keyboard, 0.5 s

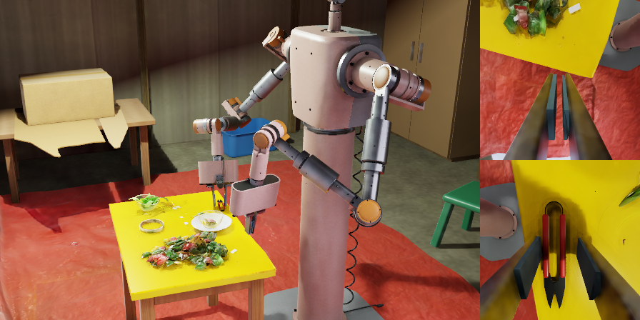R -75 876 1937, 5 94 -34, -99 0 -15, 34. L 27 744 1464, -11 98 17, 84 0 54, 4. Camera 893, 0 34 94, 100 0 0

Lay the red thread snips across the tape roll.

R> s1 x21 L> x1
